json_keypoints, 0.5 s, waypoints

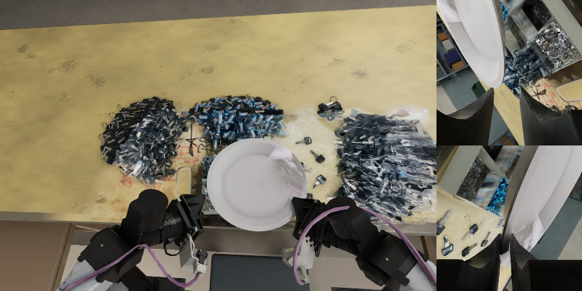R 219 -96 158, 41 69 -60, 32 51 80, 9. L 206 142 193, 41 -65 -64, -35 53 -77, 28. Camera 0 0 904, 45 13 -88, 6 -99 -12
{"right": {"points": [169.9, -178.5, 230.1, 214.9, -103.6, 146.6, 224.0, -89.0, 169.6]}, "left": {"points": [156.4, 220.4, 269.3, 197.4, 155.1, 174.3, 214.3, 129.4, 211.5]}}

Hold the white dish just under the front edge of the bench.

{"right": {"points": [170.1, -179.0, 229.9, 216.6, -102.1, 149.8, 223.0, -91.9, 165.8]}, "left": {"points": [171.2, 179.0, 245.8, 210.1, 117.8, 147.3, 227.3, 90.5, 182.7]}}
